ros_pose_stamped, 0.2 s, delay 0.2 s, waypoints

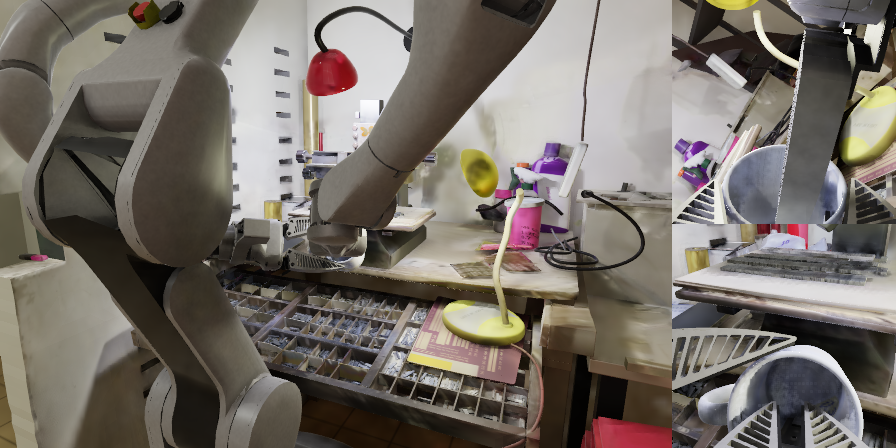R 183 -81 78, 84 37 -41, 40 -92 -1, 14. L 180 -73 84, 63 -77 -9, -46 -27 -84, 83. Camera -619 -460 320, 88 43 -21, 43 -90 -1
right_pose: {position: {x: 0.1834, y: -0.0813, z: 0.0775}, orientation: {x: -0.822, y: -0.168, z: -0.532, w: 0.114}}
right_gripper: {position: 0.0141}
left_pose: {position: {x: 0.1800, y: -0.0734, z: 0.0841}, orientation: {x: -0.430, y: 0.601, z: -0.672, w: 0.042}}
left_gripper: {position: 0.0830}

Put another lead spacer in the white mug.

right_pose: {position: {x: 0.1604, y: -0.1257, z: 0.1275}, orientation: {x: -0.822, y: -0.172, z: -0.531, w: 0.113}}
right_gripper: {position: 0.0143}
left_pose: {position: {x: 0.1802, y: -0.0730, z: 0.0839}, orientation: {x: -0.427, y: 0.602, z: -0.674, w: 0.041}}
left_gripper: {position: 0.0425}
